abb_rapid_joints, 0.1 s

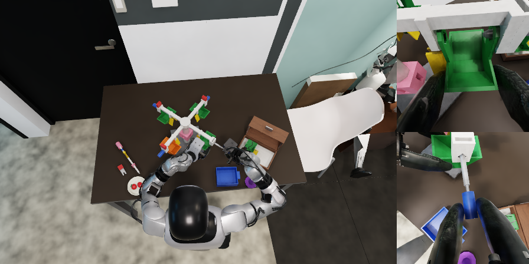R joints -34 -67 5 -32 41 73 37, 302 -163 202, 54 36 -76, 75 -61 25, 16. L joints -51 23 -35 -9 -64 61 31, 357 -51 159, 68 -53 -51, -61 -79 -1, 52. Camera -102 -7 1198, 45 -2 -89, -4 -100 1
T_ROB_R: MoveAbsJ [-33.5,-67.1,4.9,-31.7,40.9,73.4,37.5], vmax, fine, tool0;
T_ROB_R: g_MoveTo 15.6;
T_ROB_L: MoveAbsJ [-51.0,22.9,-34.8,-9.3,-63.8,60.9,31.3], vmax, fine, tool0;
T_ROB_L: g_MoveTo 52.0;

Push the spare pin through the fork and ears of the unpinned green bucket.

T_ROB_R: MoveAbsJ [-37.2,-64.6,7.5,-30.7,41.0,75.8,35.8], vmax, fine, tool0;
T_ROB_R: g_MoveTo 0.0;
T_ROB_L: g_MoveTo 10.8;
